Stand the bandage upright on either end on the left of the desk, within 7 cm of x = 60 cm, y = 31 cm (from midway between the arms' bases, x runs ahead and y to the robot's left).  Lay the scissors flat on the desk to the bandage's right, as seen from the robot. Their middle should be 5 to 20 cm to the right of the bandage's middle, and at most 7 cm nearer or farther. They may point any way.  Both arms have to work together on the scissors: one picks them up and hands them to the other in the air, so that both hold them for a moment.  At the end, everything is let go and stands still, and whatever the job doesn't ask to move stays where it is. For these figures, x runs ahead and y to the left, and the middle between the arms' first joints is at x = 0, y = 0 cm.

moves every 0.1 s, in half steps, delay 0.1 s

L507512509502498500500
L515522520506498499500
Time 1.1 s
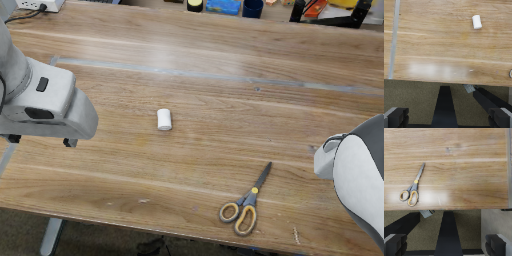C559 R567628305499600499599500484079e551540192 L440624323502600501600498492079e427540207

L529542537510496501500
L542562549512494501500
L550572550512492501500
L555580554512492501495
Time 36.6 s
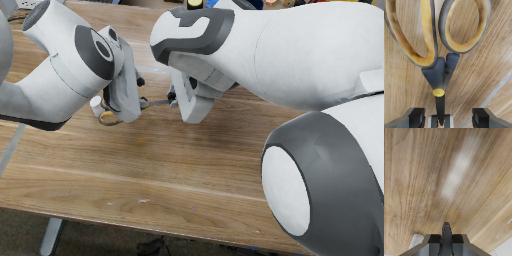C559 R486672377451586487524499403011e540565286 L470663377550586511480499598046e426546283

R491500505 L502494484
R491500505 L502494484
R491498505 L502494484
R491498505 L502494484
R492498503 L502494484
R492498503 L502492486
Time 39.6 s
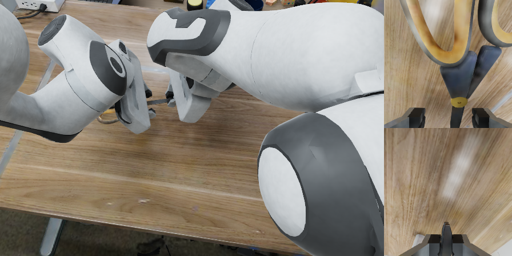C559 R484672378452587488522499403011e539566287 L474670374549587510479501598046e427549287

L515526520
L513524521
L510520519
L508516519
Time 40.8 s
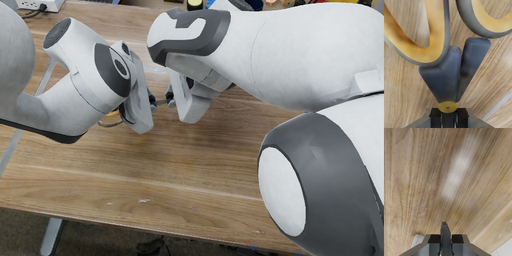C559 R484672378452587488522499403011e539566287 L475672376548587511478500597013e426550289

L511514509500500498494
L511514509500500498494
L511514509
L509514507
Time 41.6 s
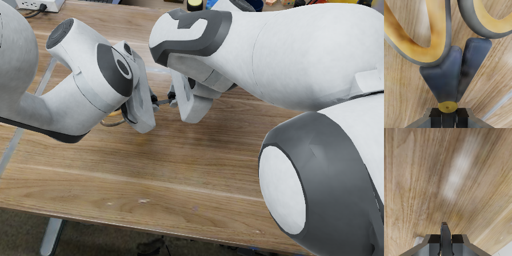C559 R486673378452587489522499402011e540566287 L476672376549586511478500597013e427551290

R492492497 L500508502
R490492497 L500506502
R490490497 L500506502
R490492497500500502526 L500506502
R490492497500498502526 L500506502
R492492497500498502524 L500506502
R495496493 L498500504
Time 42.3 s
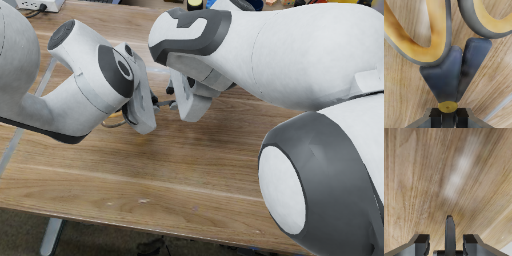C559 R485672379452587489522500402035e540566287 L477674376549587510478501598013e427552291

R499502490 L497494506
R499502488 L495490507
R501504488 L497490504
R501504488 L497492504
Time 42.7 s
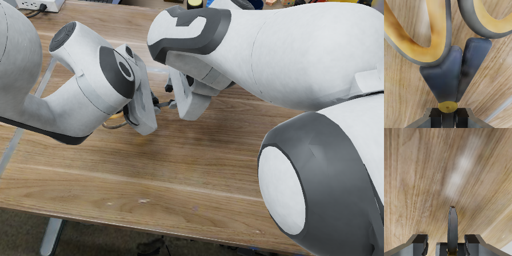C559 R484671379452587490522501402036e540566287 L477674376549586510477501597013e427553292

R501504488 L496492502
R503494490 L496492502
R507484489 L496492502
R521462493 L502500514502504500490
R536440496 L507508525504508498490
R558430499 L515526541503512496490
R578428499 L520542552503516492490
R576442497 L518546548501516492490
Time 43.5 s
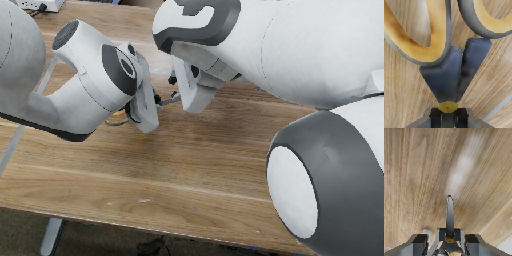C559 R488664381451587491521502402036e541563285 L478676379550586511479500598013e427555294

R582454496 L513552541501514494490
R584462496496496498500 L510552531499512494490
R582468494496494498500 L507546523500510496490
R588472497496494500500 L504546518500508498490
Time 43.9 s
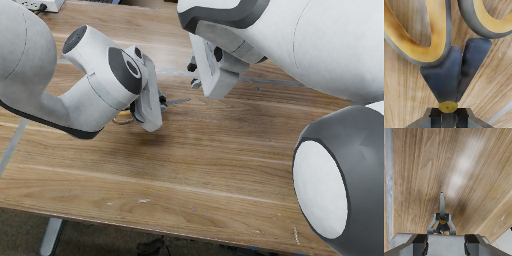C559 R499657384451587491519501402036e546560283 L481684384553584509483500599013e426562301

R593472501496494500500 L501546512502508498490
R580478498498494500500 L499540510502506500490
R568482498498492500500 L499536508
R554484494498492500500 L499532510
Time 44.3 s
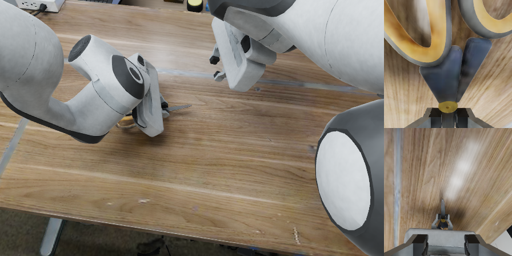C559 R512653386451587492518501402036e550559282 L481692385554584507485502599013e425568306

R533490490496492500500 L499522510
R521492487496492500500 L499516510
R510494487496492500500 L497510508
R508496485498492500500 L497508508
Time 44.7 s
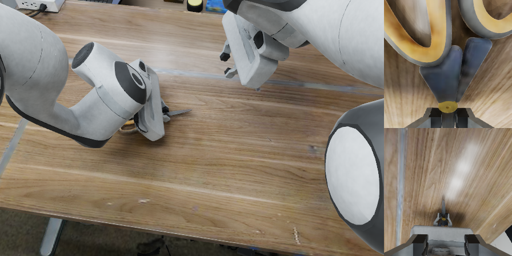C559 R516652387451587491519501402036e551559282 L481696385554584507485502599013e425572308

R506498485498492500500 L497506508
R508498485498492500500 L497508506
R508498485498492500500 L497508506
R508498485498494500500 L497508506
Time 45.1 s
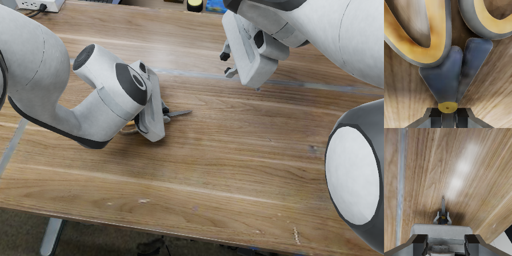C559 R516652387451587491519501402036e551559282 L481698385554584507485501599013e425573309

R508498485498494500500 L497506506
R508498485496494500500 L495504507
R508498485496494500500 L495502505502504502527
R508498485496494500500 L495502505502504502527
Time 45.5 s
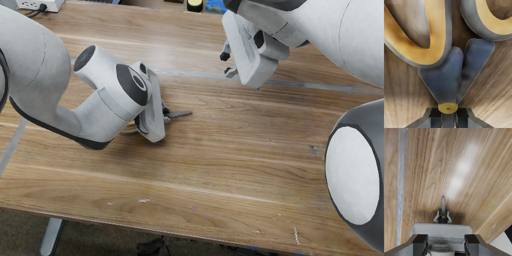C559 R516652387451587491519501402036e551559282 L481698385554584507485501599014e425573309

R508498485498494500500 L497500504502504500524
R508498485498494500500 L498498504
R507498487498494500500 L500494504
R507498487498494500500 L500494504
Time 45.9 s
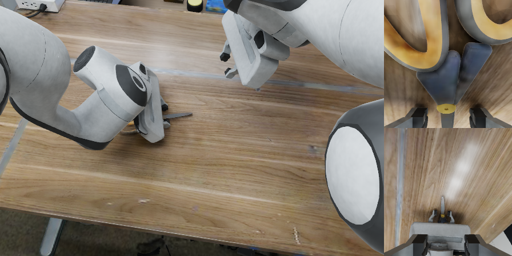C559 R516652387451587491520501402036e551559282 L481699385554584507485501599041e425574310

R507498487 L500494502
R507498489 L500488502
R507498489 L500480502
R507498489 L502460502
R507498489 L504440500
R507498489 L507412495
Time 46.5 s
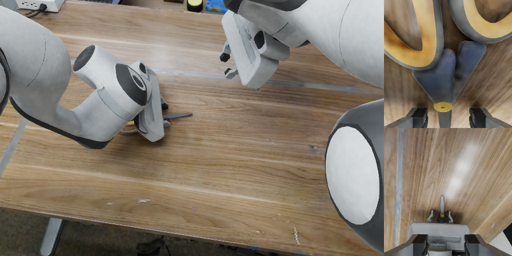C559 R516652387451587490520500402036e551559282 L481698386554584508485500599041e425573309

R507498491 L513390490
R505498493 L512396482
R503498496 L506392467
R500498496 L500392454494500501500
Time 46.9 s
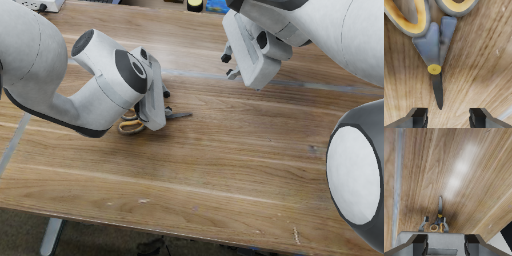C559 R517652386451586489522500402036e551558282 L483688389555583509487498599041e426568305

L498400450494500501500
L491398439494500501500
L484396431492498501500
L477404428492498501500
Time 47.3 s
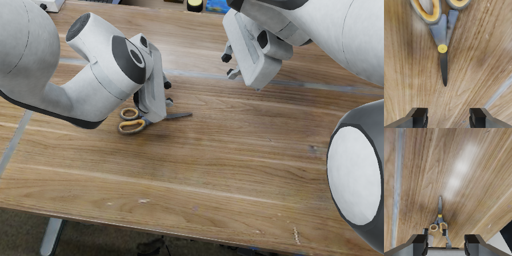C559 R517651386451586489522500403036e552558282 L484676386554583510487497599041e428559298

L476410430492498501500
L478420432494498501500
L480432438494498501500
L483442442494500501500
